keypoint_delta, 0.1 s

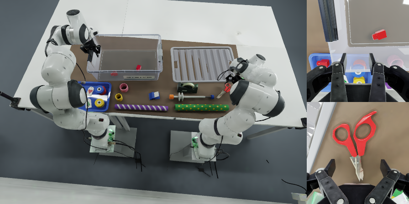R 638 1121 607, -18 98 -12, 54 -1 -84, 88. L -421 920 764, 0 100 -1, 100 0 -1, 44. Camera 1171, 1 92 39, 100 -1 0

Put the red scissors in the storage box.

R501501498502499496498501505 L500500500504500500495499500
